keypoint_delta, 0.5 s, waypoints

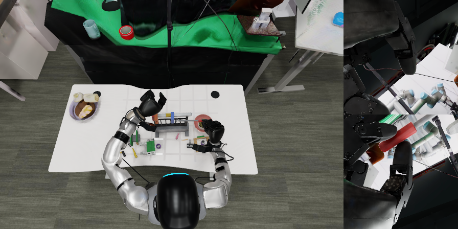R 154 896 377, -51 18 84, 9 -96 26, 12, tips -8 78 125, 2 99 124, -44 50 62. L -91 742 442, 5 38 92, -97 23 -4, 50, tips -16 -57 127, -17 -118 126, -52 -47 58. Camera 1077, -2 91 42, 100 2 0

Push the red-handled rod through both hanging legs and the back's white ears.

R500500500501488503499512497t500500500i500501500 L585473538430542441429550494t500500500i500500500
